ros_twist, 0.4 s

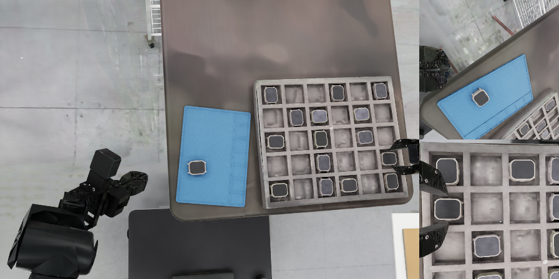R 336 -506 -110, 0 14 -99, 100 4 0, 45. L 294 228 -84, 28 -52 -81, -56 -77 30, 0. Camera 281 190 843, 12 -15 -98, -2 -99 14

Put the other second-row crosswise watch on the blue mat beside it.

right_twist: {linear: {x: -0.002, y: 0.002, z: -0.029}, angular: {x: 0.00, y: -0.01, z: 0.01}}
right_gripper: {position: 0.028}
left_twist: {linear: {x: 0.000, y: 0.000, z: 0.000}, angular: {x: 0.00, y: 0.00, z: 0.00}}
left_gripper: {position: 0.000}
